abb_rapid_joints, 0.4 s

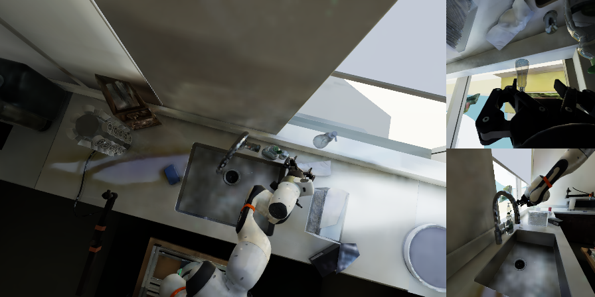R joints -32 21 3 -117 -9 189 4, 690 -348 257, 71 -33 -62, 42 91 0, 83. Camera 449 -28 1356, 19 5 -98, 27 -96 0
MoveAbsJ [-31.6,20.5,3.0,-116.7,-9.4,189.3,4.4], vmax, fine, tool0;
g_MoveTo 82.5;

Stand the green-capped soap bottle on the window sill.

MoveAbsJ [-21.6,10.9,0.5,-134.9,-8.2,198.4,3.4], vmax, fine, tool0;
g_MoveTo 81.9;
